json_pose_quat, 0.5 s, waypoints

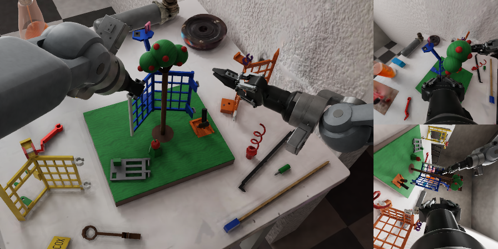R 567 -151 214, 82 57 -9, -8 28 96, 16. L 601 18 184, 35 -46 -82, -80 -60 0, 5. Camera 66 184 845, 51 -28 -81, -38 -92 8
{"right": {"position": [0.567, -0.151, 0.214], "rotation": [0.393, 0.249, 0.696, 0.547], "gripper": 0.016}, "left": {"position": [0.601, 0.018, 0.184], "rotation": [0.135, 0.853, -0.426, 0.270], "gripper": 0.005}}

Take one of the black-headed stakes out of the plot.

{"right": {"position": [0.573, -0.159, 0.209], "rotation": [0.402, 0.250, 0.684, 0.555], "gripper": 0.017}, "left": {"position": [0.600, 0.016, 0.184], "rotation": [0.136, 0.851, -0.429, 0.270], "gripper": 0.000}}
